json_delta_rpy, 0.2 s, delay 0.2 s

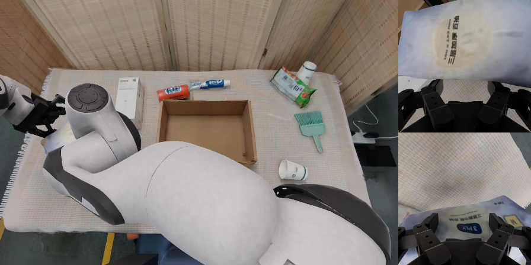R 432 298 212, 3 38 -92, -66 71 27, 76. L 508 396 213, 0 -36 -93, -73 64 -25, 68. Camera 203 -33 852, 40 0 -92, 1 -100 0

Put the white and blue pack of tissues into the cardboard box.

{"right": {"position": {"x": 4.7, "y": -24.6, "z": 0.7}, "rotation": {"roll": -0.1, "pitch": 0.0, "yaw": -1.4}}, "left": {"position": {"x": 6.0, "y": -26.1, "z": 0.2}, "rotation": {"roll": 0.1, "pitch": 0.2, "yaw": -1.2}}}
